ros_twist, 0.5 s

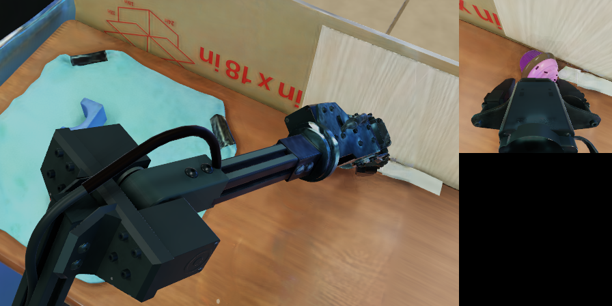R 428 -101 27, 42 19 -89, 41 -91 0, 56. Camera 44 -192 608, 47 29 -83, 52 -85 0

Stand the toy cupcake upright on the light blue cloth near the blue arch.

twist: {linear: {x: -0.007, y: 0.031, z: -0.008}, angular: {x: 0.00, y: -0.02, z: -0.02}}
gripper: {position: 0.056}
